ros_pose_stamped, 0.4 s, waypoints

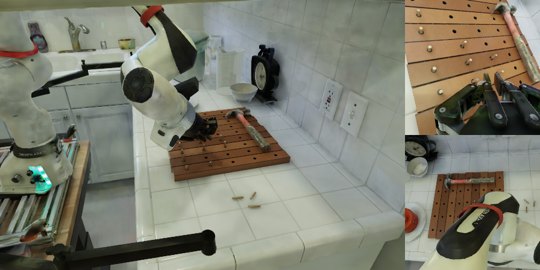R 509 -131 78, 51 49 -71, 86 -30 41, 15. Camera 344 -796 500, 19 83 -52, 97 -23 0
pose: {position: {x: 0.5086, y: -0.1307, z: 0.0780}, orientation: {x: -0.712, y: -0.589, z: -0.381, w: 0.027}}
gripper: {position: 0.0147}

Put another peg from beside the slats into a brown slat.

pose: {position: {x: 0.4997, y: -0.1506, z: 0.0838}, orientation: {x: -0.833, y: -0.404, z: -0.367, w: 0.091}}
gripper: {position: 0.0145}
